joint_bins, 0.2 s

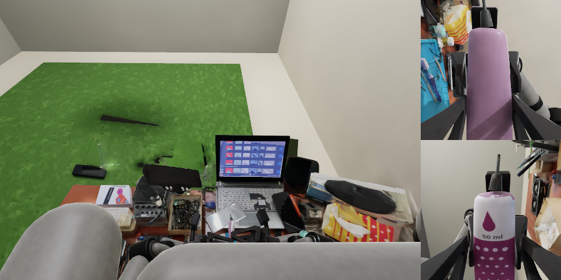R joints 24 23 -6 -89 38 55 -74, 293 -13 195, 18 98 9, 1 9 -100, 53. L joints 31 24 -5 -99 39 58 -65, 273 2 195, 17 -99 0, -1 0 100, 45. Torso joints 433. Base. Camera 64 60 864, 70 0 -72, 0 -100 0

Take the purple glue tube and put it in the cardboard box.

128 131 129 128 128 128 126 154 128 130 128 122 127 128 128 95 128 128 128 128
